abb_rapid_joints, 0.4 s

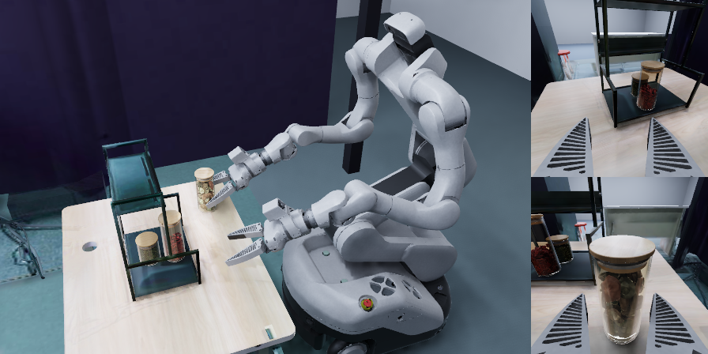R joints -66 -6 -8 -121 9 -40 -12, 600 -187 58, 90 1 -44, 1 -100 0, 108. L joints 60 16 -3 -129 -10 54 -15, 606 186 129, 85 -28 -45, -32 -95 0, 98. Base. Camera 844 1191 1084, -27 -78 -56, -95 32 0
T_ROB_R: MoveAbsJ [-65.8,-5.9,-7.7,-121.4,9.0,-40.2,-11.6], vmax, fine, tool0;
T_ROB_R: g_MoveTo 107.6;
T_ROB_L: MoveAbsJ [60.2,15.5,-3.2,-129.4,-10.2,54.2,-15.3], vmax, fine, tool0;
T_ROB_L: g_MoveTo 97.6;
Set_base [0.0,0.0,0.0];

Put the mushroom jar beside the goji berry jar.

T_ROB_R: MoveAbsJ [-65.7,-5.6,-7.9,-121.3,8.9,-40.1,-11.8], vmax, fine, tool0;
T_ROB_R: g_MoveTo 103.5;
T_ROB_L: g_MoveTo 98.9;
